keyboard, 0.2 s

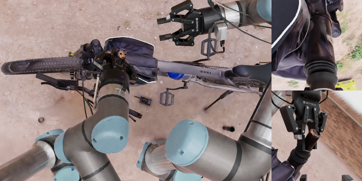R 113 690 218, -97 17 -16, -23 -68 70, 49. L -19 709 144, 2 70 71, -86 -35 37, 35. Camera 1610, 5 100 5, 100 -5 0

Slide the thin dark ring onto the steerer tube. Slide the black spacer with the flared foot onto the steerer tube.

R> x1 L> x35
